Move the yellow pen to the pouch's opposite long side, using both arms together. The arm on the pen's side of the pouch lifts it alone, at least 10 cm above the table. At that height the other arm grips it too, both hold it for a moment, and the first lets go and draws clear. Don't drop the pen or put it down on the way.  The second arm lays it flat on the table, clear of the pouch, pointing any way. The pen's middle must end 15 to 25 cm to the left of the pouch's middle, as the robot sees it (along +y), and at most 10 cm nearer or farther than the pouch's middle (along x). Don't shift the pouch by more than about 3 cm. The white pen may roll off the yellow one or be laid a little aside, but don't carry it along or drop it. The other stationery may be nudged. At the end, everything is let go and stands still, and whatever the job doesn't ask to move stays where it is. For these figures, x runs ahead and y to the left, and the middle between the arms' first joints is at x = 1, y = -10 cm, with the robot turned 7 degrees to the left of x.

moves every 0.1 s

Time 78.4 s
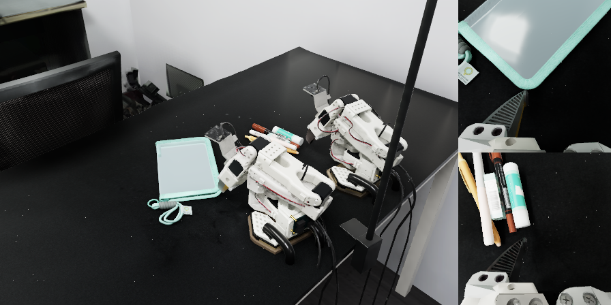C536 R550643462472585544581496558114 L496646419462586535561495579114

R491489501497494497460
R483481502492489494460
R477482503490487492460
R474486504490487491460
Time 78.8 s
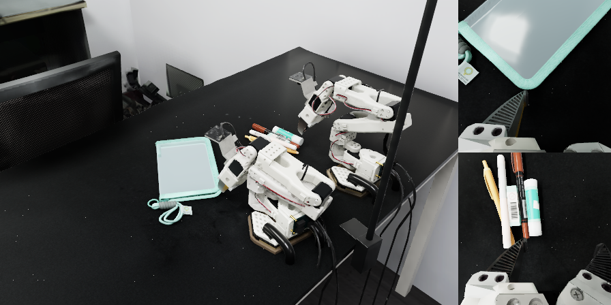C536 R543637463474591532572496570065 L496646419462586535561495579114

R475495504490489491460
R474500504491490491462
R475504504491491490477
R478505504492493491490
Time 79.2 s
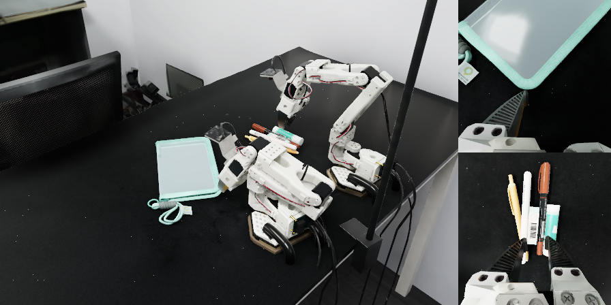C536 R531636465481597518561497580021 L496646419462586535561495579114

R483506502493495492500
R487505501494496493500
R491504500495498494500
R493504500496498495500
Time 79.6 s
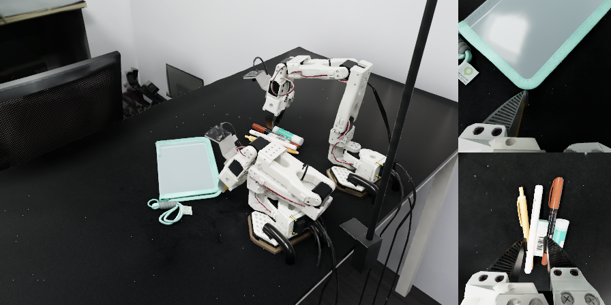C536 R525636467487599511556498583020 L496646419462586535561495579114

R494505500496499495500
R495504499496499495500
R495504499497498495500
R495503499497499496500
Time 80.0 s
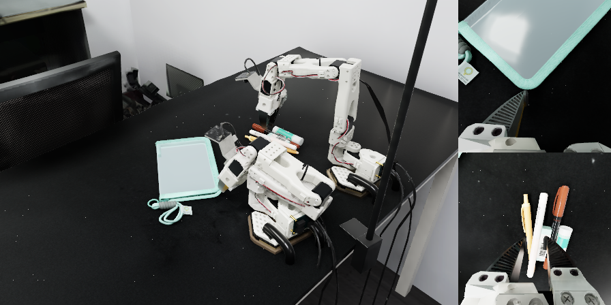C536 R522637467491599508554499584020 L496646419462586535561495579114

R496503499497499496500
R498503499498499497500
R501503499
R502503498
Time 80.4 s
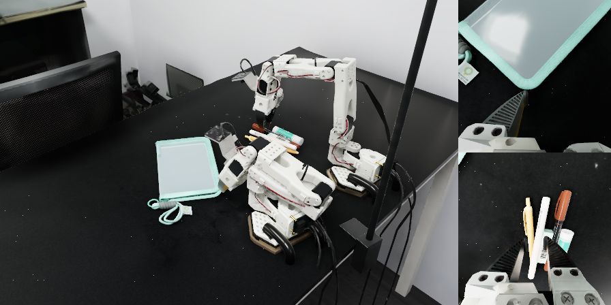C536 R521637467492599506553499585020 L496646419462586535561495579114

R502503498
R502503498
R502503498
R502502498
R502501499
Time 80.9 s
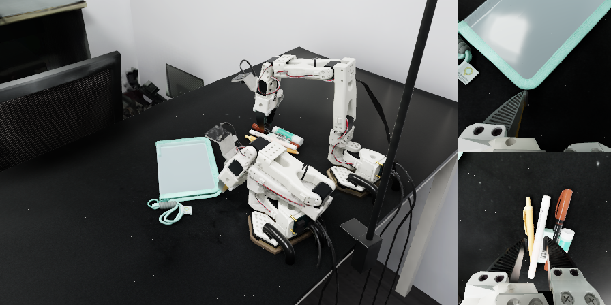C536 R521638467493600506553499585020 L496646419462586535561495579114

hold
R493505499500499500500
R486510498500498500500
R489507499
R493507502
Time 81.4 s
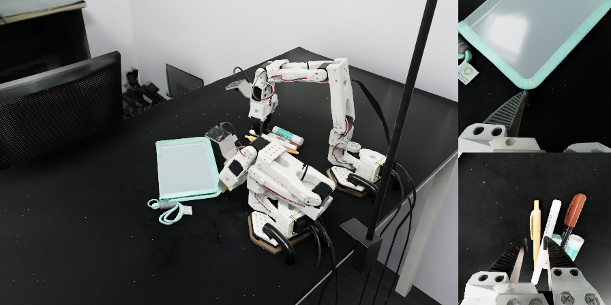C536 R519641466496600503549499587020 L496646419462586535561495579114

R492510503
R493511502
R495506502
R496505502
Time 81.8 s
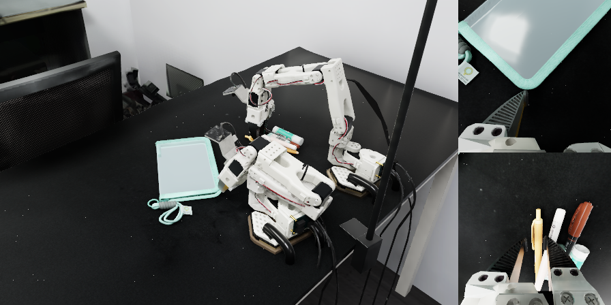C536 R517645466496600504549499587020 L496646419462586535561495579114

R497506502
R498507501
R499508501
R500508501
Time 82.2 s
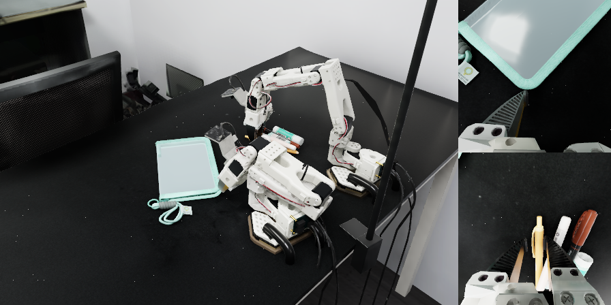C536 R516647467494600505549499587020 L496646419462586535561495579114

R501506500
R500503501500501500480
R500502501500501500480
R500502500500501500487
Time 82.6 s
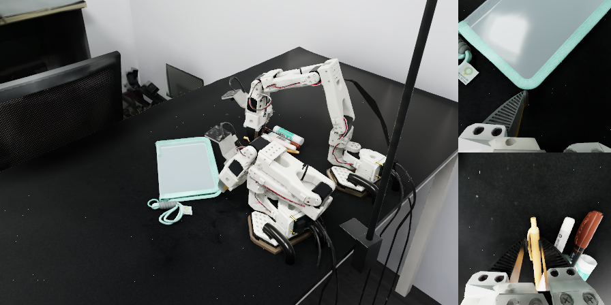C536 R516648467494600505549499587013 L496646419462586535561495579114

R500501500500501500487
R500501501500501500487
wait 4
R499491500504500506490
R499480501508500513490
R499473501509503515490
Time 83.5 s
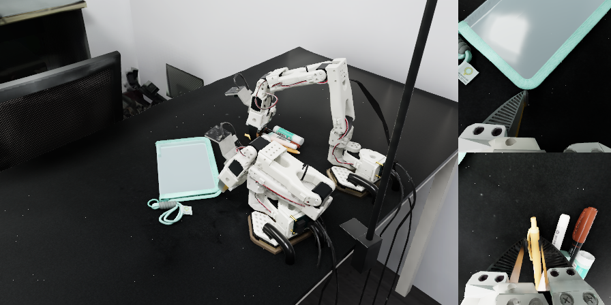C536 R517645466486599510551498586013 L496646419462586535561495579114

R499471501508506515490
R498471502506510514490 L504488506501507502460
R500473502503513512490 L508476511502515505460
R502477501500515508490 L510471513502517505460
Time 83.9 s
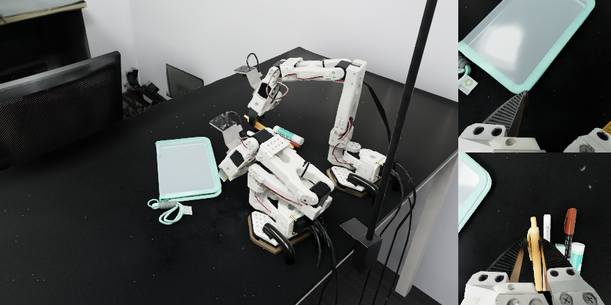C536 R516635467471594520564504577013 L498639423462582542570495571077

R505482500497516505490 L511471513502517505460
R504482501497516504490 L511472514502517505469
R503480502497516505490 L511473514502518505483
R504481503497517505490 L511475514503517506495
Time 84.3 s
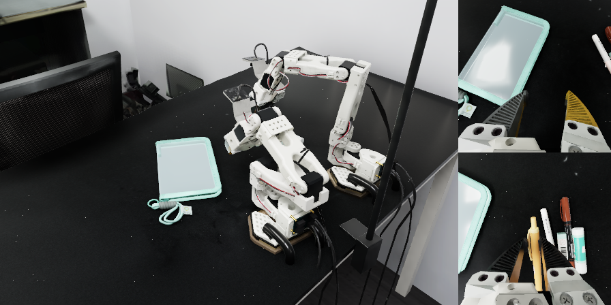C536 R517629467472594520580511559013 L502627429468578555586499551041

R504481503497517505490 L512476515504517505500
R504481502497516505490 L512477516504517506500
R504481502497516505490 L512478517505517506500
R505481503497517505490 L513479518506517506500
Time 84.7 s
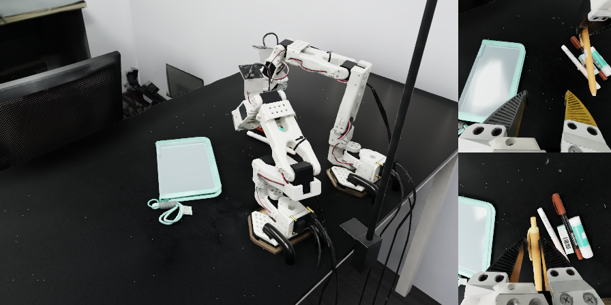C536 R519623467473594521592519536013 L508618436477572566596504529041

R505481503497517505490 L514480519506516506500
R505482502497516505490 L514481519506516506500
R504484501497514504490 L513484518506514505500
R504488501498510503490 L510489513504509503500
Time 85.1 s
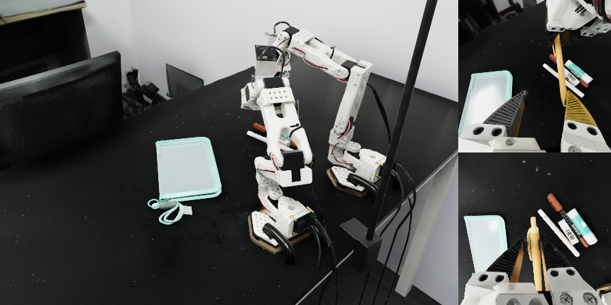C536 R520617468471593523596526514013 L513610444487565575599509510041

R503490501499507503490 L508498511503506501500
R503492500499506502490 L507503511503505501500
R503493500499505502490 L506506509501504500500
R503494501499504501490 L505507507500503500500
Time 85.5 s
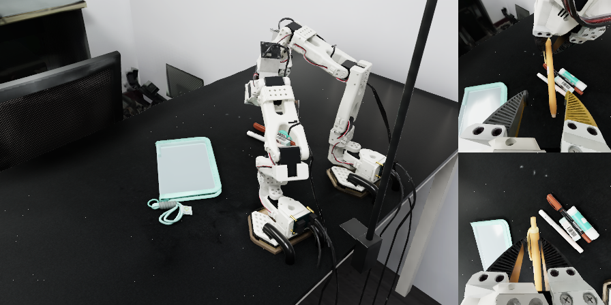C536 R520615468471593523596528506013 L516610448491560579599510504041

R503494501500503501490 L505506506500503500500
R503494500500503501490 L505506506
R503494500500504501490 L504505506500502499500
R503494500500504501490 L504506506
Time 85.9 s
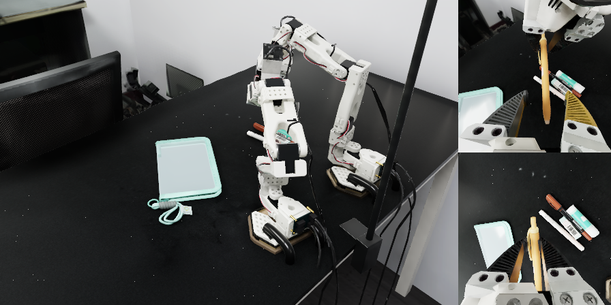C536 R521614469471593524596529501013 L517611451494559580599510500041

R502495500 L503505505500502500500
R502496500 L502504502
R503497500 L501503500
R503497500 L501502500
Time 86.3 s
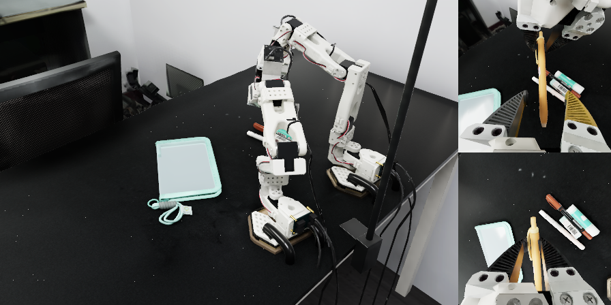C536 R521613469471593524596529500013 L518612451494559580599510499041

R503497499
R503497499
R502498500
hold
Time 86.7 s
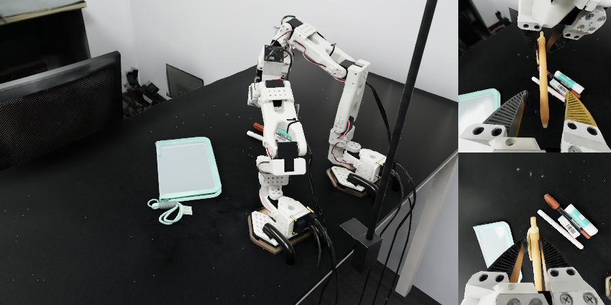C536 R521613469472593523596528499013 L518612451495559580599510499041

hold
hold
L502504501499499497485
L504506502499499495485
L504507501500499496491
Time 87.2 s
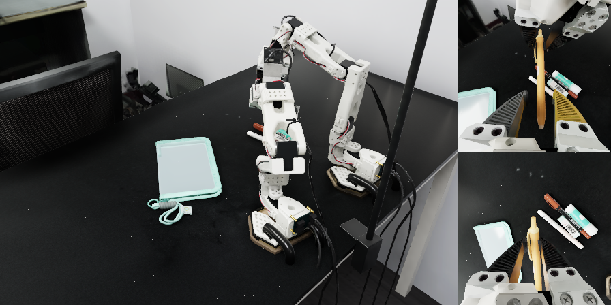C536 R521613469472593523596528499013 L519614452496560580600506500027

L504506501500499496500
L503504501500499497500
L502503501
L502505501500500498500
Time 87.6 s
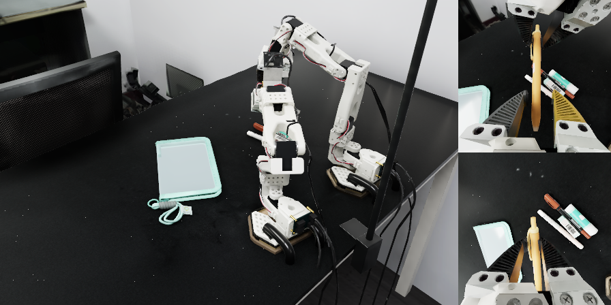C536 R521613469472593523596528499013 L520616452498560580600503500027

L501503501500500499473
L500500500500500499473
L500500500500500499485
L499500500500499500492
